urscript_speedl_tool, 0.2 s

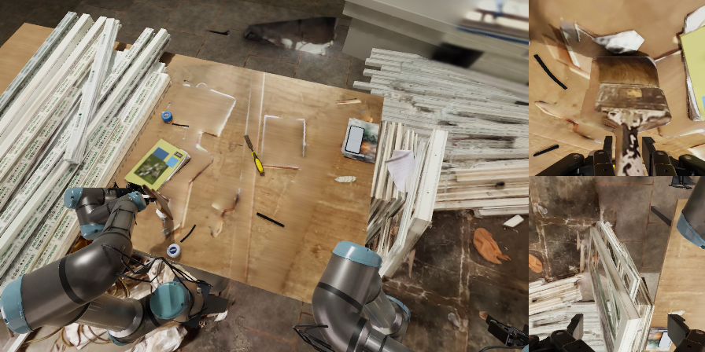R 641 836 -35, 12 88 47, -97 0 25, 88. L -499 1149 446, 56 77 32, -49 -1 87, 35. Camera 1358, 0 90 43, 100 0 0

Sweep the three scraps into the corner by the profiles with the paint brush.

speedl(in_tool([0.000, 0.000, 0.000, 0.00, 0.00, 0.00]), a=5) # right
rq_move(0) # right
speedl(in_tool([0.045, -0.003, -0.038, 0.13, 0.00, 0.16]), a=5) # left
rq_move(255) # left
